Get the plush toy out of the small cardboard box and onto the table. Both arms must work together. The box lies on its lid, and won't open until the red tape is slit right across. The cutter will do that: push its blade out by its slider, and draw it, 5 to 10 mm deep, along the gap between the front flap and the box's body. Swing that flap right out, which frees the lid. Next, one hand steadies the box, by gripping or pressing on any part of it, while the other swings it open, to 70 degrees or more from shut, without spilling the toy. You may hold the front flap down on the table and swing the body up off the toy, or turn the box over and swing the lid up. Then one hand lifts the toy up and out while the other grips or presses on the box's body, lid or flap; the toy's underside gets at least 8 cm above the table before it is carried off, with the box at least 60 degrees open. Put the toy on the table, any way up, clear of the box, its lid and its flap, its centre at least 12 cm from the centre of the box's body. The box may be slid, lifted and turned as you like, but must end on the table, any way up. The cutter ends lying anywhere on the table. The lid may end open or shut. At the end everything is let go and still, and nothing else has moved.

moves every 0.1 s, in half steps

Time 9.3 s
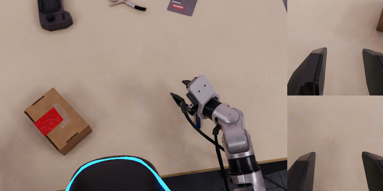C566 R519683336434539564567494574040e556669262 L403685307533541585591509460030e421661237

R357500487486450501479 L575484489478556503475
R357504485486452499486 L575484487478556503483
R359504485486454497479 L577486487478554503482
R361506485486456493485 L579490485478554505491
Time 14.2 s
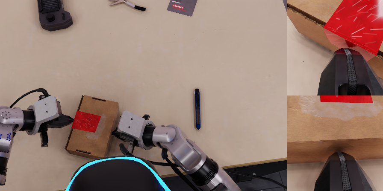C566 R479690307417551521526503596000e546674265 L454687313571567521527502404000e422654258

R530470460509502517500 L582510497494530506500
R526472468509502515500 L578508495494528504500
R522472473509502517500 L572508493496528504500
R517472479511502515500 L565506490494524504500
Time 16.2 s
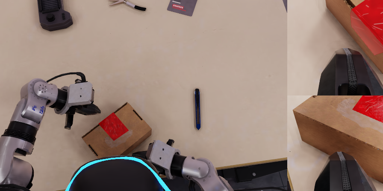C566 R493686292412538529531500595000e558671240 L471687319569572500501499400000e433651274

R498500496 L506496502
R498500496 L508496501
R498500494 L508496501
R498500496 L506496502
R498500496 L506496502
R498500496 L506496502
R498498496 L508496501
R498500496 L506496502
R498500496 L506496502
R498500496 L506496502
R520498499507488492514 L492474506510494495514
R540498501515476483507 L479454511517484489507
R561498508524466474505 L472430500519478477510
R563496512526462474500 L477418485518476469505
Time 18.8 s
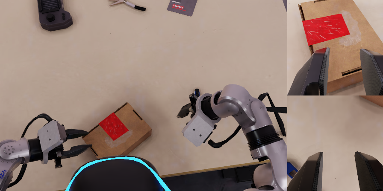C566 R524685314454589505423457547031e564650272 L468675297585544530534499406029e416651241

R546514561527456452505e466464560
R546514561525458450500e462458561
R548514555519462449500
R543516547513466449500
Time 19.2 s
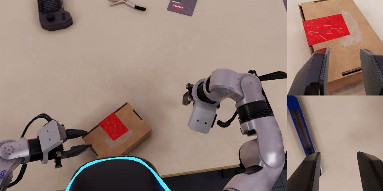C566 R530686325478597511404477518035e557644282 L468675297585544530534499406029e416651241

R539510546509470451500
R539506542505476454500
R532504526502486468500
R525502508499496482500
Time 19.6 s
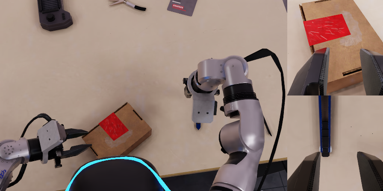C566 R534687331498599513400498503035e548640289 L468675297585543530534499406029e416651241

R512500501500502494500
R500496504
R498494504
R498494506
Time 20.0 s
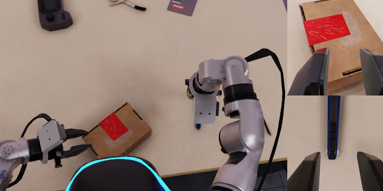C566 R535688330500599512400500503035e548640289 L468675297585543530534499406029e416651241

R498494506
R498494506
R498492506
R496492506
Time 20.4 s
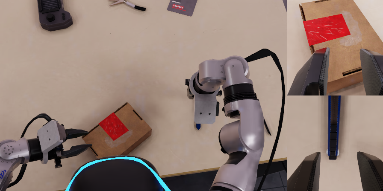C566 R536688330500599512400500503035e548640289 L468675297585543530534499406029e416651241

R496492506
R496492506
R496492506
R499502510504500500488
R501510514504500500488
R505518520504502500481
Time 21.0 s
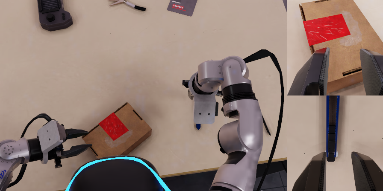C566 R535689331500599512400499503024e547641289 L468675297585543530534499406029e416651241

R507520520504504500487
R511520519504504498481
R511522519504502496487
R509518517
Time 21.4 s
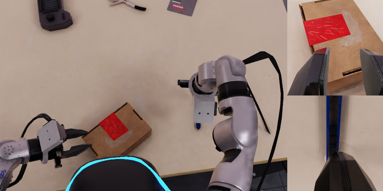C566 R536694333499599513400498503000e545640290 L468675297585543530534499406029e416651241

R511518511
R510522497
R511530485
R509528477
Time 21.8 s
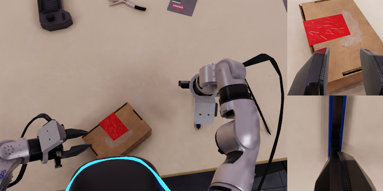C566 R536695334498598517400497503000e547642289 L468675297585543530534499406029e416651241

R504524472
R504522464494502496500e533516478
R503522458492500499500e533512478
R505526452488498497500
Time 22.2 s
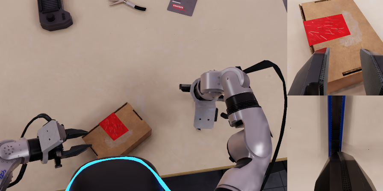C566 R536695331497598521400496505000e553644286 L468675297585543530534499406029e416651241

R503524456490498495500
R503524456490498495500
R503522456490500497500
R505522456490500497500
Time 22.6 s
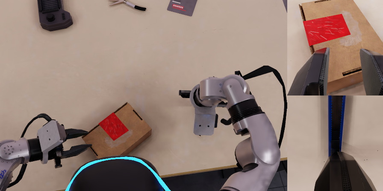C566 R536696327498598520400497505000e556645283 L468675297585543530534499406029e416651241

R503522456490500497500
R503508478490500497500
R502494500492500497500
R503486514492500499514
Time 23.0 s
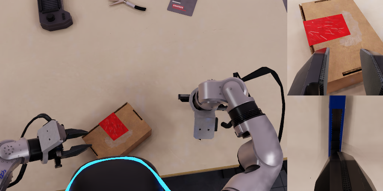C566 R536696325500598518400499503000e557646282 L468675297585543530534499406029e416651241

R503478522494502500507
R504470530498504500517
R504470530500502500512
R506472530500502500525
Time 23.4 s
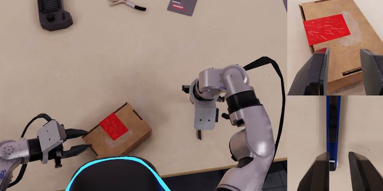C566 R536691329500599515400499503022e552642286 L468675297585543530534499406029e416651241

R508472530500502500517
R507482520500504498509
R510492507
R504496502
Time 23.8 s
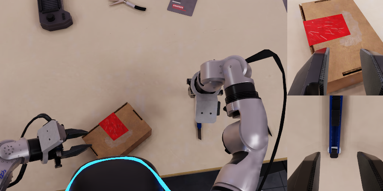C566 R537689332501599515400500504035e549639289 L468675297585543530534499406029e416651241

R500496504
R498494504
R498494504
R498494506
R498494506
R498494504
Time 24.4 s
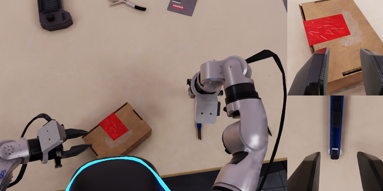C566 R537689331501599514400500504035e548639289 L468675297585543530534499406029e416651241

R500494506
R500492506
R498494506
R498494506
R501512520
R504530536502500500500
R514540529
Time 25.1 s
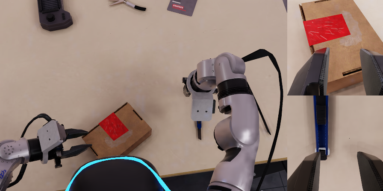C566 R534692334497599514400496502035e544638291 L468675297585543530534499406029e416651241

R531542514499504490500
R522530507502504494500
R512520507
R509506509
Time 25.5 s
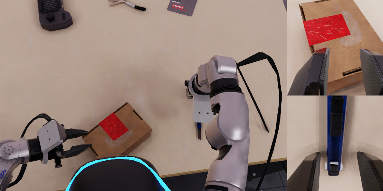C566 R536698335499599513400499503035e540639292 L468675297585543530534499406029e416651241

R506502508
R506498506504502498464
R506498506504502498464
R502498504502500500478
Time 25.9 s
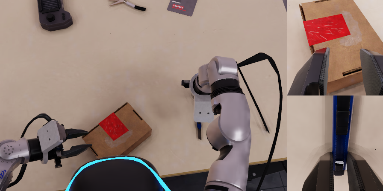C566 R537698335500599515400499503013e541639292 L468675297585543530534499406029e416651241

R500498504500500498487
R502498504500502498487
R502498502500502498487
R502498502
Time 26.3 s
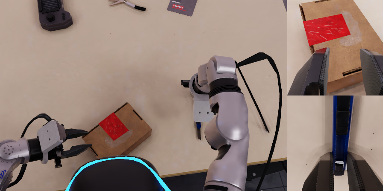C566 R537698335499599514400499503013e540639292 L468675297585543530534499406029e416651241

R502498504
R504498504
R504498502
R504498502
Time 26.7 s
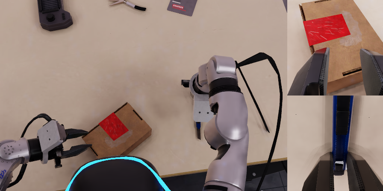C566 R537698335499599514400498503013e540639292 L468675297585543530534499406029e416651241

R504498502
R504498504
R504498504
R506498502
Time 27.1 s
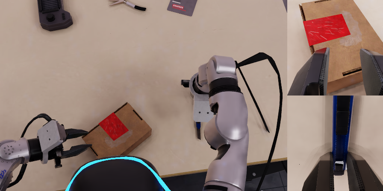C566 R537698335499599514400498504013e540639292 L468675297585543530534499406029e416651241

R504498502
R502498502
R504498504
R504498504
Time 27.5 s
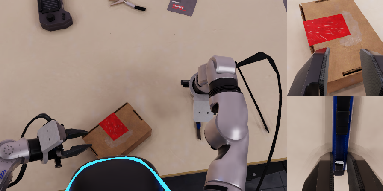C566 R537698335499599514400498503013e540638292 L468675297585543530534499406029e416651241

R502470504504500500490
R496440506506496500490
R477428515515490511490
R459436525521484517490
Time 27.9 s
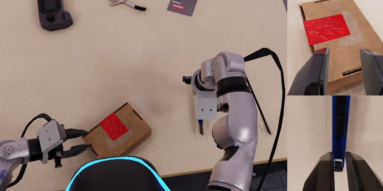C566 R537691336497598518400497501006e544637291 L468675297585543530534499406029e416651241

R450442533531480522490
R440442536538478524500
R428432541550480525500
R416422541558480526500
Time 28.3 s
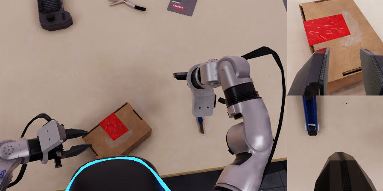C566 R528684340484592536402488487000e551639287 L468675297585543530534499406029e416651241

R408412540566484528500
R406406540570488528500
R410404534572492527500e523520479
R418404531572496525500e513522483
